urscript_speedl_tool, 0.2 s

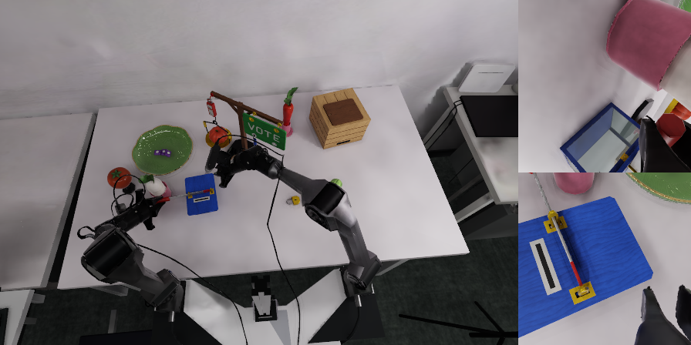R -167 904 514, -59 77 23, 22 -12 97, 19. L -377 949 420, 37 60 71, -15 -72 68, 15. Camera 1034, -2 87 49, 100 3 0

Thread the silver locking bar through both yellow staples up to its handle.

speedl(in_tool([0.000, 0.000, 0.000, 0.00, 0.00, 0.00]), a=5) # right
rq_move(205) # right
speedl(in_tool([-0.003, 0.001, 0.002, 0.00, -0.01, 0.01]), a=5) # left
rq_move(255) # left
